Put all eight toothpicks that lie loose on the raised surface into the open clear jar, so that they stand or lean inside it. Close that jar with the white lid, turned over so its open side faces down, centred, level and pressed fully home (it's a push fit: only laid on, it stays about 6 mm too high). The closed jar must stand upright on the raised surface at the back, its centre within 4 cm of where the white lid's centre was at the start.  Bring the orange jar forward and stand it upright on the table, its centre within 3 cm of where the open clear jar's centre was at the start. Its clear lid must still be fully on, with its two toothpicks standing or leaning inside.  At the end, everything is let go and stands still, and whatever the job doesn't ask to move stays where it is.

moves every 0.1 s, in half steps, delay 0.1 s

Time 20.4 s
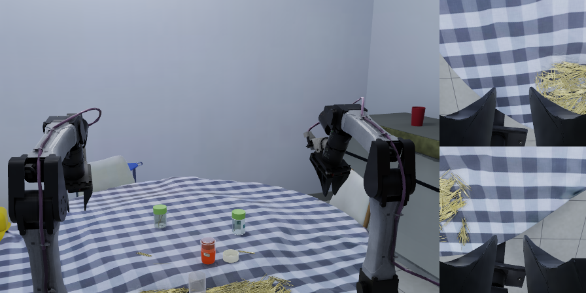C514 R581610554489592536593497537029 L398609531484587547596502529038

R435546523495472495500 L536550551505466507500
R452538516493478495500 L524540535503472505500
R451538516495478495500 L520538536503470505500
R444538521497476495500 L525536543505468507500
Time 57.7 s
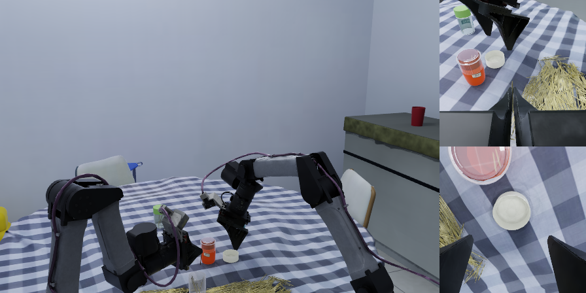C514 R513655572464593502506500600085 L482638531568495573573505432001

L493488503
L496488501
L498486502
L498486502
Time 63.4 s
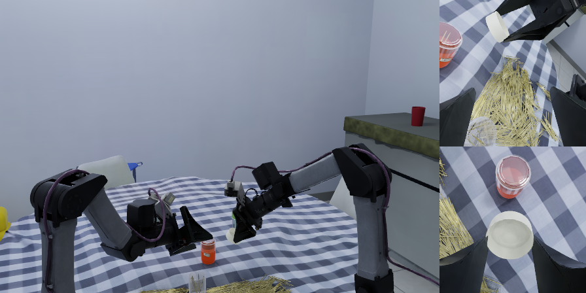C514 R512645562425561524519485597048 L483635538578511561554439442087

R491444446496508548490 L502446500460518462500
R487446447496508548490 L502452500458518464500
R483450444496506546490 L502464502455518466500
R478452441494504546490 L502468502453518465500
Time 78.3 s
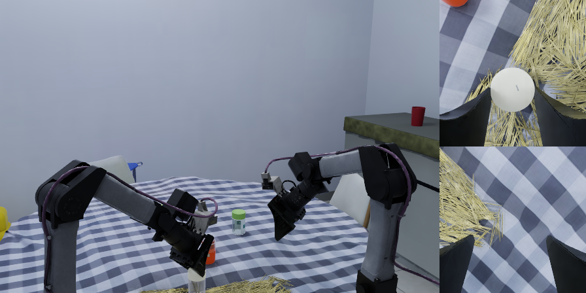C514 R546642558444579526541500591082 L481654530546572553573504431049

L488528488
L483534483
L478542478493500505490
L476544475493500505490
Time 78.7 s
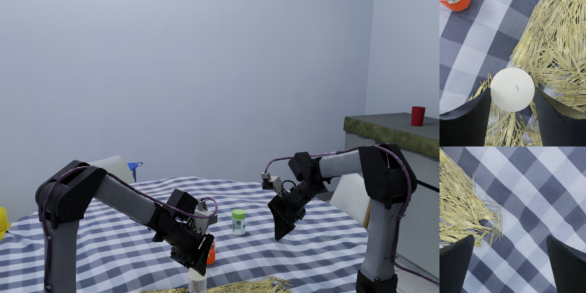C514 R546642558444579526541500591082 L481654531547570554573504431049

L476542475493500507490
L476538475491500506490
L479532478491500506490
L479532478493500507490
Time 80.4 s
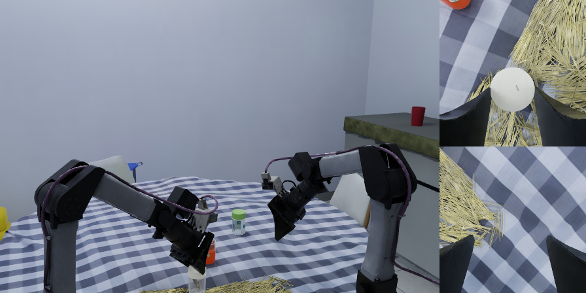C514 R546642558444579526541500591082 L482650532546570554573504431049

L569456569503496496490
L548476549
L550470551503496496490
L557462559503494496490
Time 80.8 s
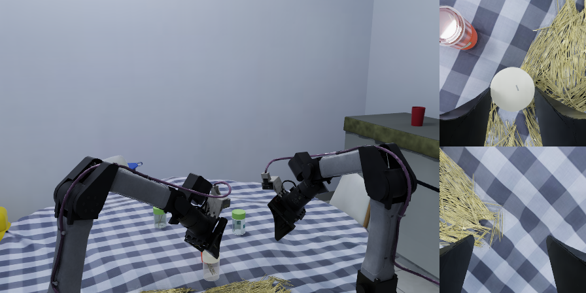C514 R546642558444579526541500591082 L491645541546570554573505432049

L569460571503494494490
L551468554503494494490
L547472557503494494490
L547472565503494496490
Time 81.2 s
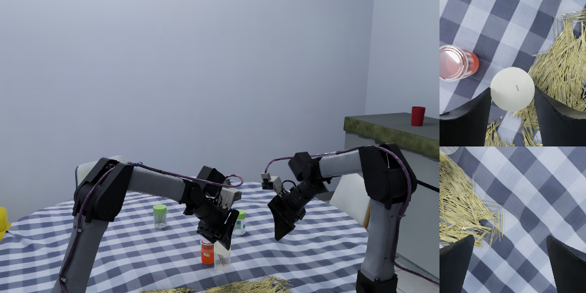C514 R546642558444579526541500591082 L499643550545571554574504433049

L557470579503494496490
L540476562503494496490
L521486567503494494490
L506490570503494496490
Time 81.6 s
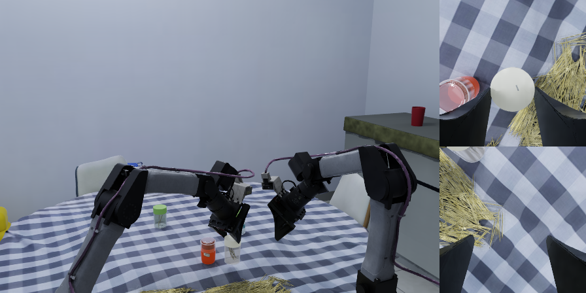C514 R546642558444579526541500591082 L507642558544572554575505434049

L503494576503494496490
L498500571503496496490
L498494546
L500494535
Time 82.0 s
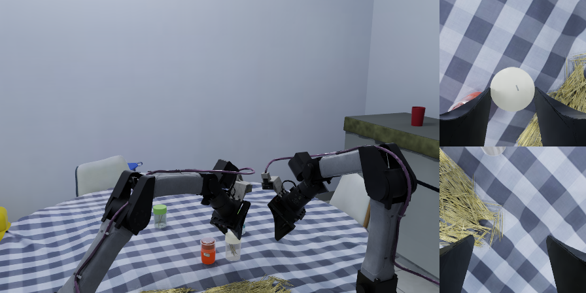C514 R546642558444579526541500591082 L507644568541572555577505436049

L501494529
L499498530
L497502530
L499502526
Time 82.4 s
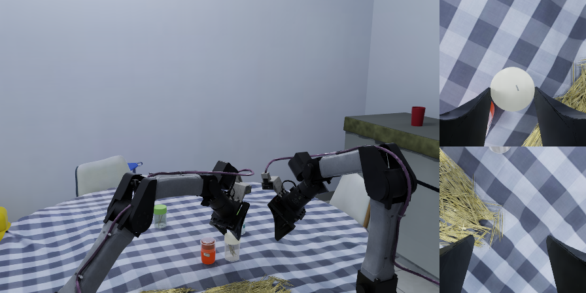C514 R546642558444579526541500591082 L507646570541573555577505436049

L502498521503502494490
L505498517503502494490
L503504515503502494490
L502504514
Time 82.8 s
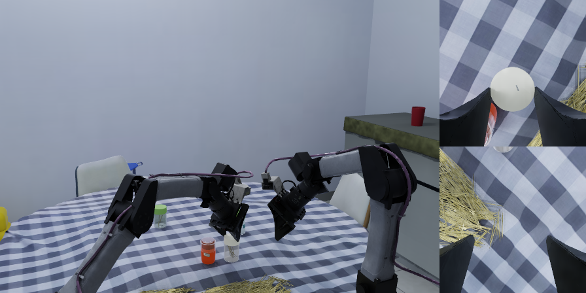C514 R546642558444579526541500591082 L507648572541572556577505437049

L498506510
L495508505
L495508505
L495508505
L495506507
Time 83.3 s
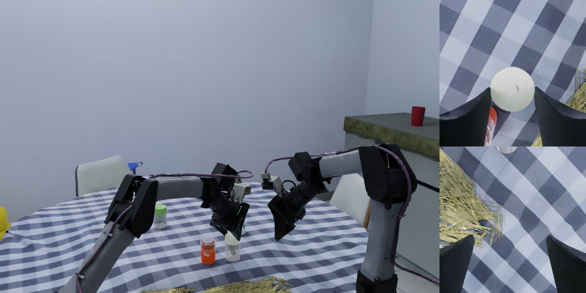C514 R546642558444579526541500591082 L507648573542571557577505437049

L495504505
L497504504
L500504500
L502504498
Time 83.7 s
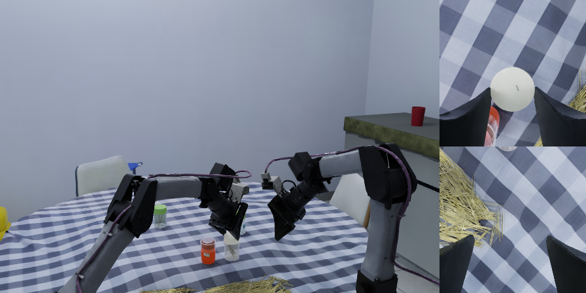C514 R546642558444579526541500591082 L506648573543571556577504436049

hold
hold
hold
hold
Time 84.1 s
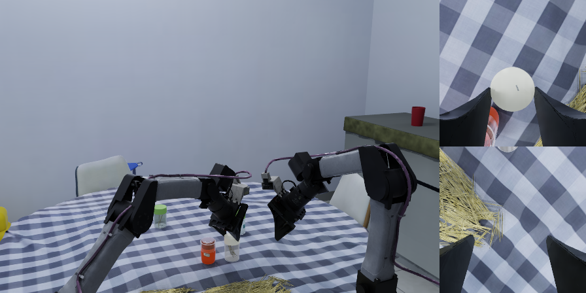C514 R546642558444579526541500591082 L507648573543571556577504436049

L500500500500500500514
L500500500500500500513
L500500500500500500511
hold
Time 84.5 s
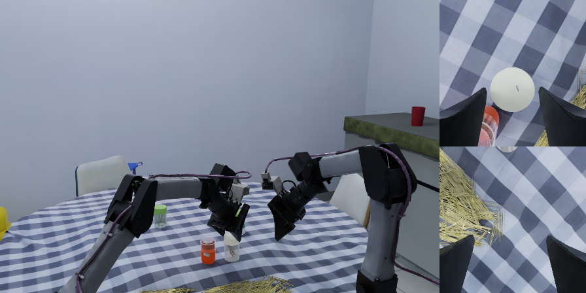C514 R546642558444579526541500591082 L507648573543571556577504436061

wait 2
L500468500505500497500
L500438500509500494500
L500434500509500494500
L473422489510496492509
L449412477510494492509
L434402472510492492506
L427398475512490490500
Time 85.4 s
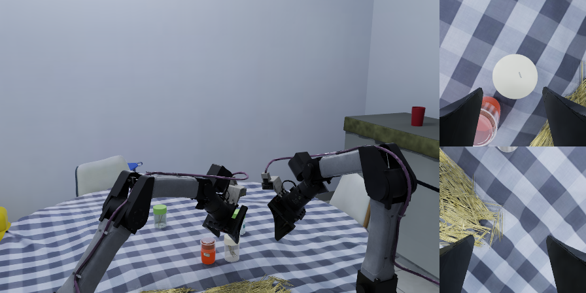C514 R546642558444579526541500591082 L502647570542572556577504437069

L423410474510490492500
L420428468507490495500
R473496503499498496500 L418436467505488495500
R448494507497494493500 L419436465507488495500
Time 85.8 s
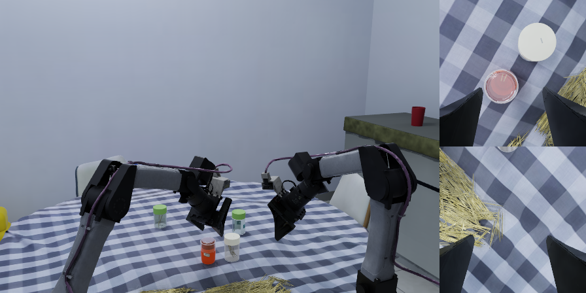C514 R546642559443578526541499591082 L490640566540571558580504441069

R433494511495494491500 L420434468507488495500
R426510507490494486500 L422434468507490495500
R424514507489496484500 L422436468507490495500
R419512510491496482500 L423442466507490495500
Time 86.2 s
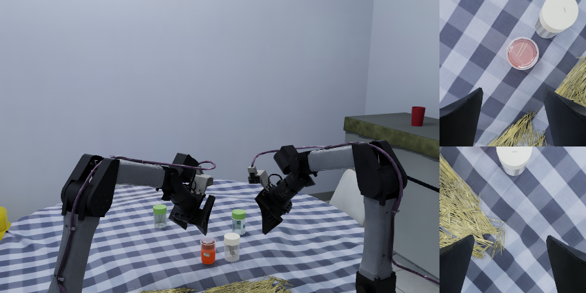C514 R535638561443579523535498594082 L477636561536571560584504445069

R444512508493500484500 L444450472507494495500
R444514508495500485500 L444452470505494497500
R437516509493500484500 L439456467505494497500
R419516512493496483500 L425454462505492497500
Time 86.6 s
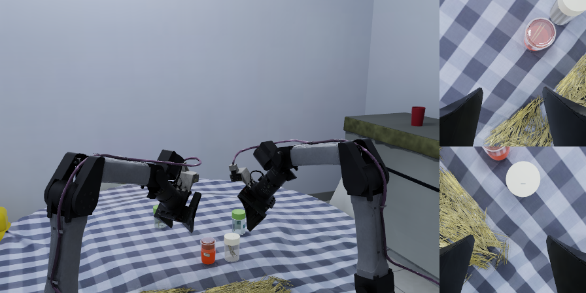C514 R524636563446582519532498595082 L467633556533571562586504449069

R440522506493498484500 L442454472505494497500
R440526508495498485500 L444454470505496497500
R435526509495498485500 L441460465504496499500
R419530512495496485500 L426462459504494499500
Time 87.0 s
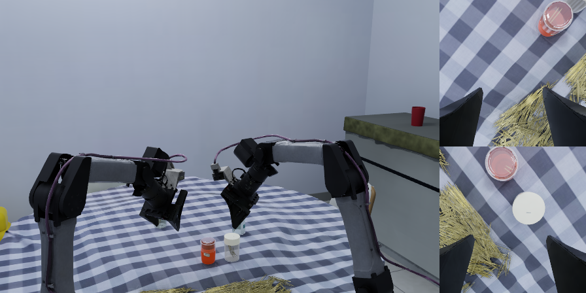C514 R512635565449585516528499596082 L457630552531572563588504453069

R438536503495498485500 L446460470507496497500
R446544505495500485500 L445458468507496497500
R448548505497500485500 L438464463502496498500
R438554507496498487500 L424464456502494498500
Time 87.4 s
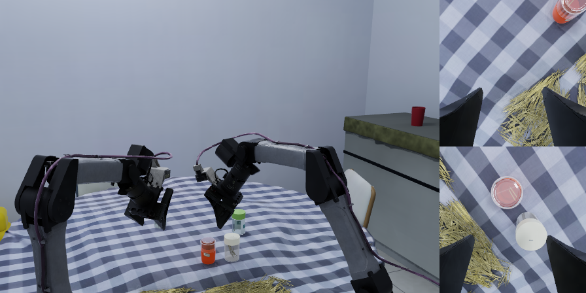C514 R501636567452587513525499597082 L446628548528572564590504456069

R458552499494500487500 L422458458506492499500
R479544494496502489500 L428460457506494499500
R497532495498502489500 L434464460504496499500
R499524496497502491500 L453472469
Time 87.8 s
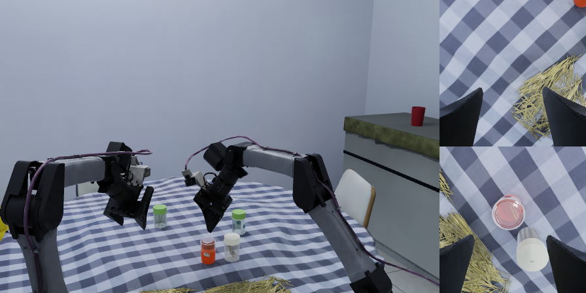C514 R495639568454588511524500597082 L433624542524573565592504462069

R499524496497502491500 L462476473504500499500
R499528496497502491500 L468478472
R499530494497502491500 L470478472504500499500
R499524494497500493500 L476476475
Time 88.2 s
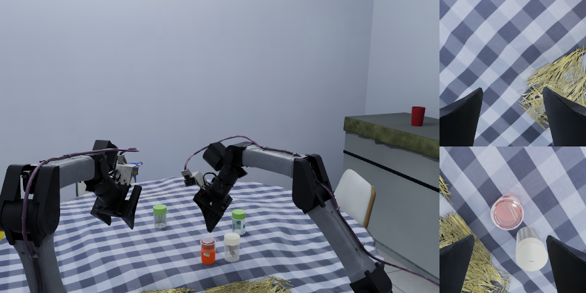C514 R495640568455589512524499597082 L426623540522573565593504464069

R501514496 L481478478504500499500
R502508498 L483482479
L483482481
L483480481504500499500
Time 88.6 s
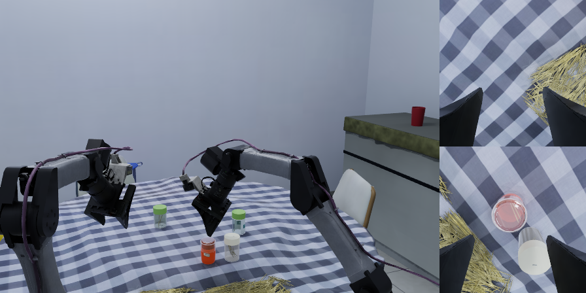C514 R495642567458590511524500597082 L422622538522573565593503465069

L483480479
L489480482
L495482485
L498484486
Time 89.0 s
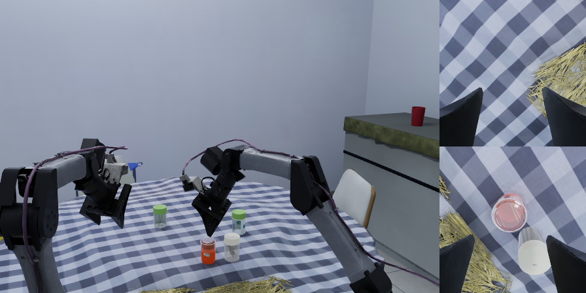C514 R495643567458590511524500597082 L420622537521573565594503465069

L500484486
L500484486
L498484486
L500486490
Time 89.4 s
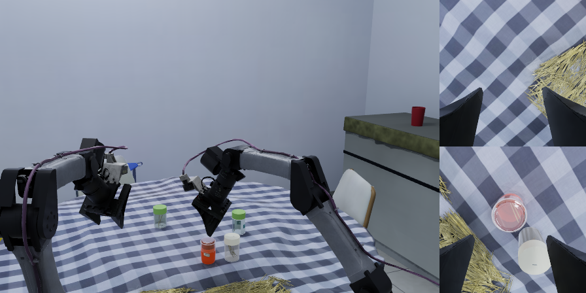C514 R495642568458590511524500597082 L420621536522573565593504465069

L499494494
hold
hold
hold
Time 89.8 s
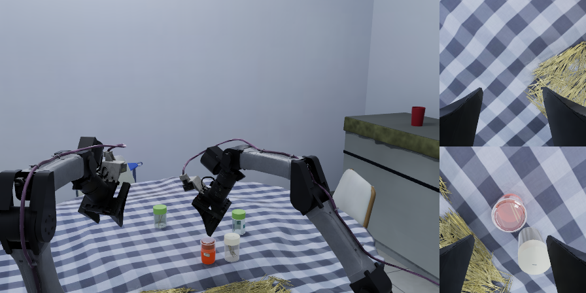C514 R495642568457590511524500597082 L420620535522572566593504464069

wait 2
R494522499
R490540500
R490554498
R495556491495500495500
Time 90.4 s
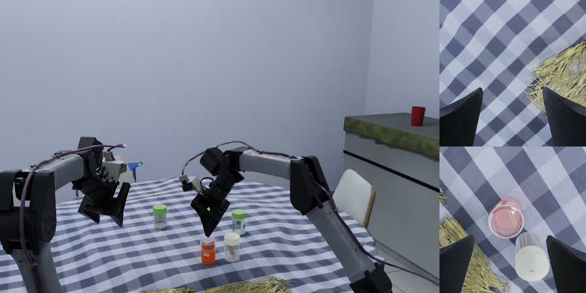C514 R493644569456589513524498597082 L420620535522572566593504464069

R495550491
R494548491
R496548489497500495500
R498546489495500495500
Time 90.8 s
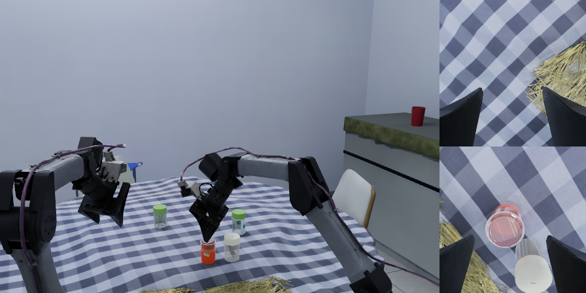C514 R492648569456589513524498597082 L420620535522572566593504464069

R500544490495502495500
R499544492
R499546492497502495500
R502540490497500495500
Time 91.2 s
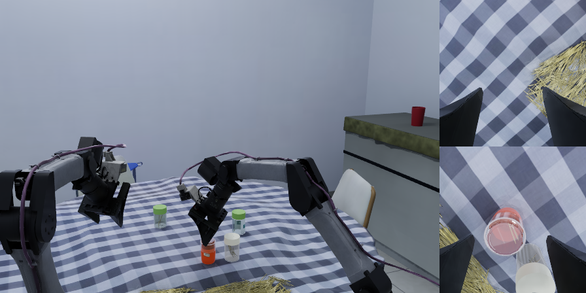C514 R491651569455589513524499597082 L420620535522572566593504464069

R502534488495500495500
R504530490497500495500
R502528490497500495500
R504526490497500495500
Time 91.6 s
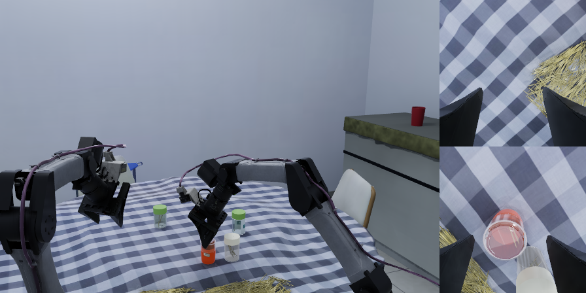C514 R491653569455589512524499597082 L420620535522572566593504464069

R504526490497500495500
R503522492
R501514496
R500506498
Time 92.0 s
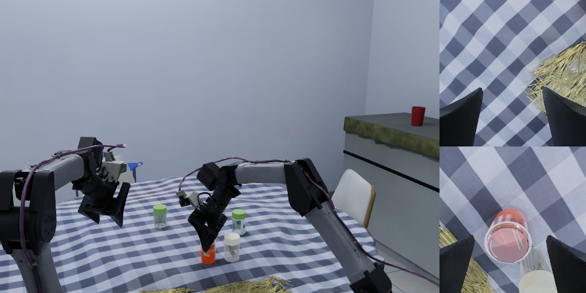C514 R491656568457590511524500597082 L420620535522572566593504464069

hold
hold
hold
hold
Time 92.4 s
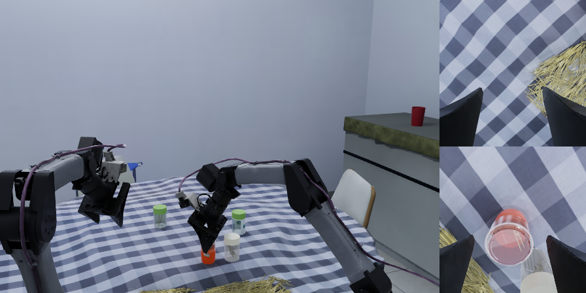C514 R491656568457590511524500597082 L420620535522572566593504464069

R500498500500500500460
R500498500500500500460
R500498500500500500460
R500498500500500500460
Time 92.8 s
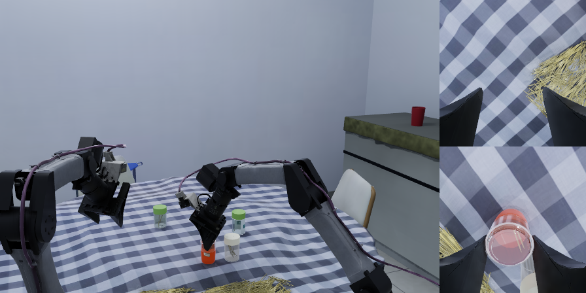C514 R491656568457590511524500597048 L420620535522572566593504464069

R500498500500500500460
R500498500500500500460
R500480490
R500462480
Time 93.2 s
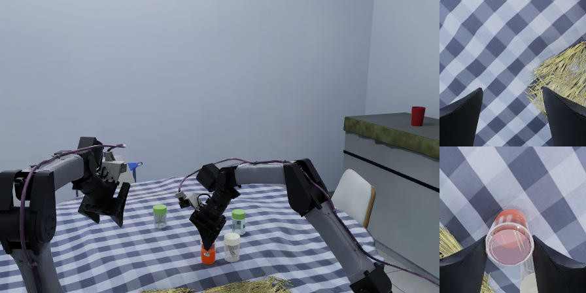C514 R491656568458590511525500597047 L420620535522572566593504464069

R496456453
R494450428
R495448414
R491444413503500507490
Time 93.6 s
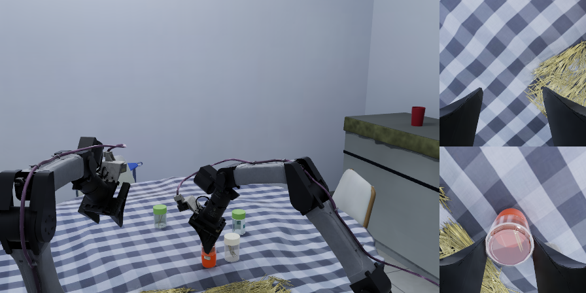C514 R492656560461591509524501597047 L420620535522572566593504464070

R494442420505504509490
R497442424506504509490
R491452425506506509490
R483466426507506507490
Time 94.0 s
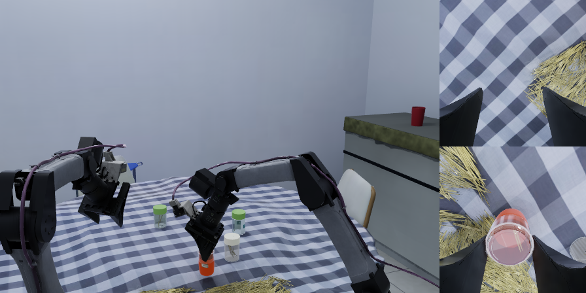C514 R490654545460591508522501597047 L420620535522572566593504464070

R482478428505506507490
R481494446503506505490
R483498469503506507490
R482498487505506507490
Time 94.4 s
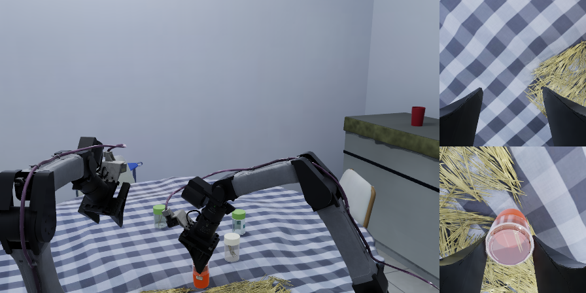C514 R486656533460591508522501598047 L420620535522572566593504464070

R491496494505506505490
R495502495503504505490
R496508497
R500508498
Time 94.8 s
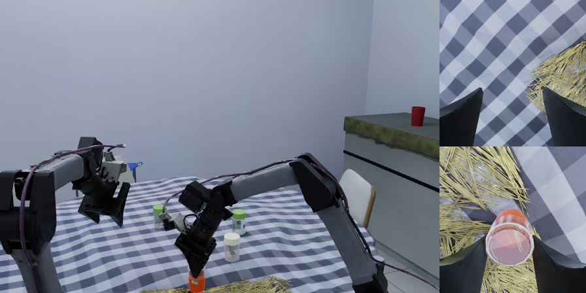C514 R484658531458590510524500597047 L420620535522572566593504464070

R500502500
R500504500
R500506502
R500510502
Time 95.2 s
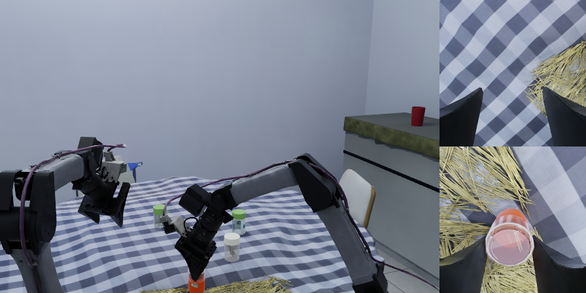C514 R484660531458590510524500597047 L420620535522572566593504464070

R502514500
R502512500
R502508500
R502504500
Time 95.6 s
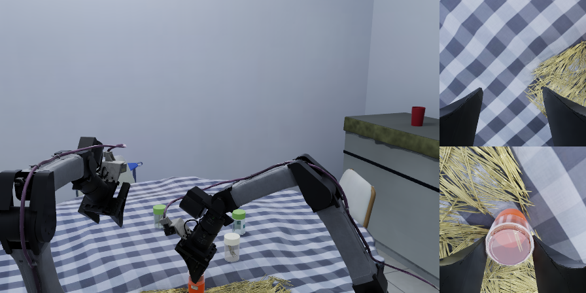C514 R484662531457590511524500597047 L420620535522572566593504464070

hold
hold
hold
hold
hold
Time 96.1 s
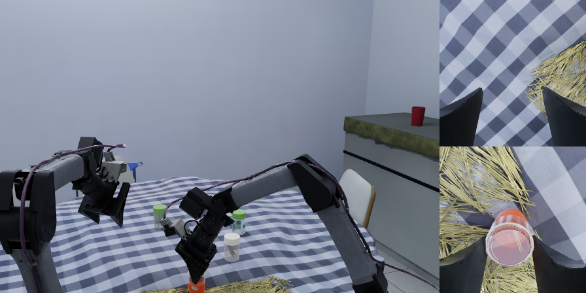C514 R484662531457590511524500597047 L420620535522572566593504464070

hold
hold
R500498500500500500529
R500498500500500500529
R498498500500500500525
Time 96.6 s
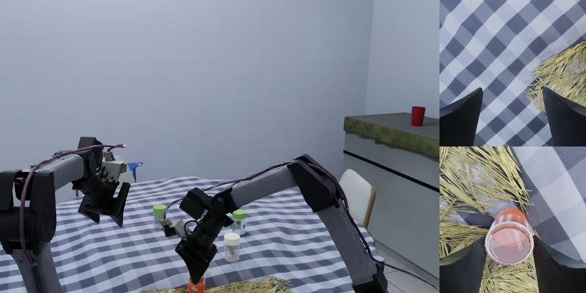C514 R484663531457590511525500597062 L420620535522572566593504464070

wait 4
R497460504505500509500
R493422505507500516500
R530396505507500516500
R566372506506500513500
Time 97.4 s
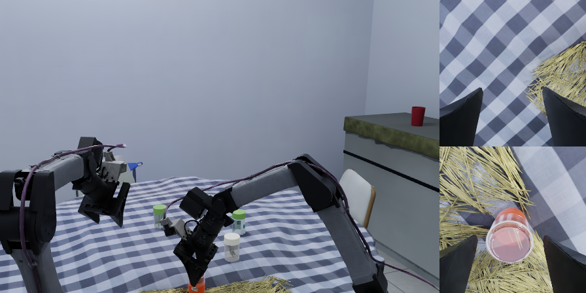C514 R484661530457589511524500597075 L420620535522572566593504464070

R588386505505500509500
R592418510505498507500
R594452506500498502500
R573472501
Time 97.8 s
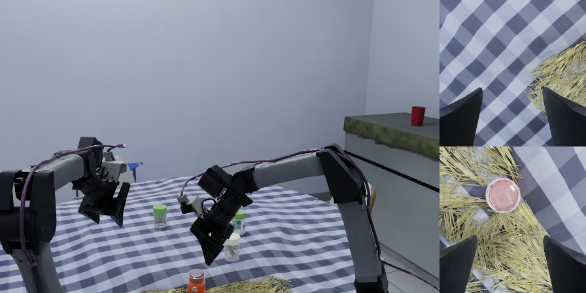C514 R496646530454588515526498596075 L420620535522572566593504464070

R569474500
R575472499500494502500
R592472498
R569472500499494504500
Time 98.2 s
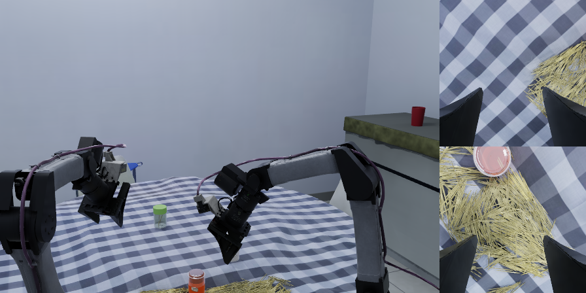C514 R509645530457589513527498596075 L420620535522572566593504464070

R569476498499494504500
R574482497499494504500
R582486494498494502500
R568482496499494504500
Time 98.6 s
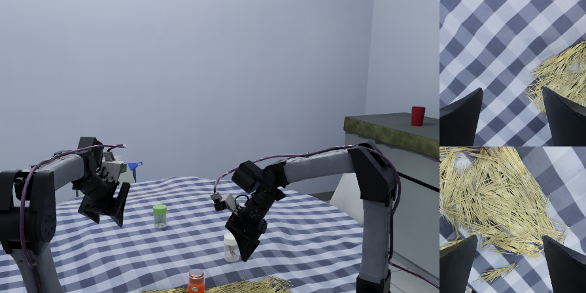C514 R521644531459590513527499596075 L420620535522572566593504464070

R556482496501494506500
R548486494499494504500
R544488494499494504500
R536488494499494504500
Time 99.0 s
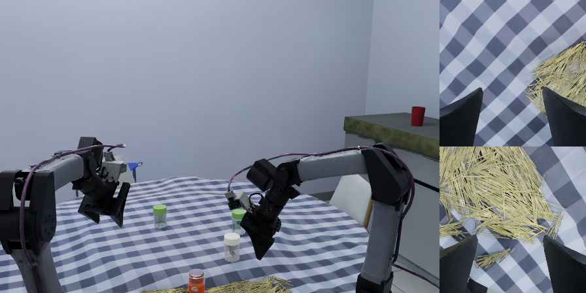C514 R529643531459590513527499596075 L420620535522572566593504464070

R532490493499494504500
R527488495499494506500
R525490494499494506500
R526490492499496504500
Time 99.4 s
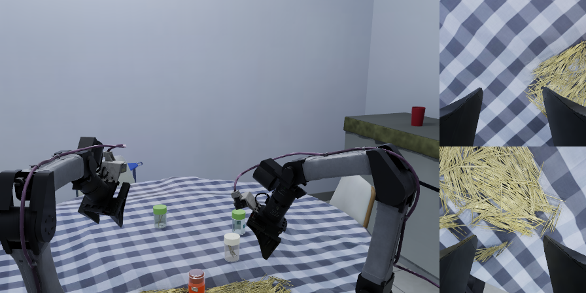C514 R533642531459590512526499597075 L420620535522572566593504464070

R526490492499496504500
R520490491499496504500
R514490492499496506500
R509490494499496506500
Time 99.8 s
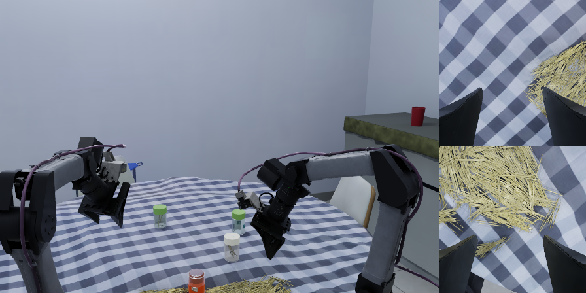C514 R536642531459591512526499597075 L420620535522572566593504464070

R509490494499496506500
R509490494
R509490494
R505492495
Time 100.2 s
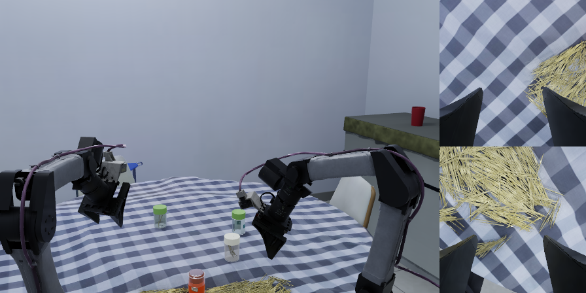C514 R536642531458590512525499597075 L420620535522572566593504464070

R503496496
hold
hold
hold
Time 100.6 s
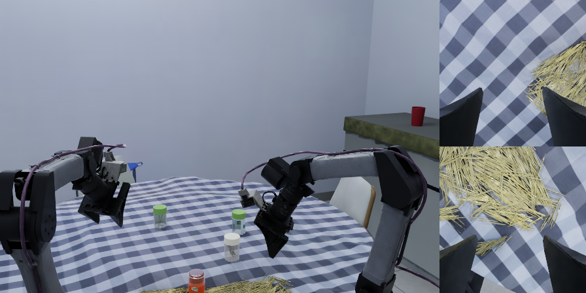C514 R537641530457590511524500597075 L420620535522572566593504464070

hold
hold
hold
hold
